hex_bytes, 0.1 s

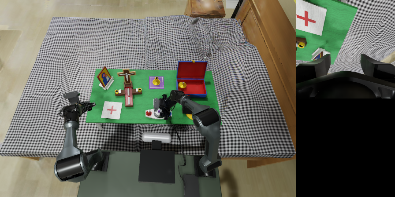R 92 1030 457, -34 94 1, 0 1 -100, 69. L -356 888 420, -16 85 50, -96 0 -30, 61. Camera 1347, 1 88 47, 100 -2 0

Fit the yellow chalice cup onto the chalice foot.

7FF7FA7D780080080031D80080080080080080047F
